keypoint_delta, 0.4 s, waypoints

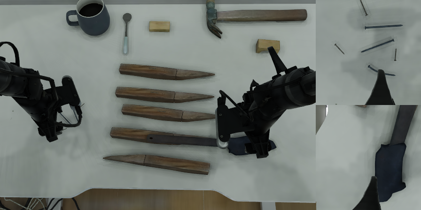R 183 766 264, -3 100 1, -12 -2 99, 69. L -284 786 308, 0 100 0, 38 0 -93, 49. Camera 842, -3 91 41, 100 3 0

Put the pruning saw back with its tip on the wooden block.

R501506497502499492500501501 L500500500498500504501500496
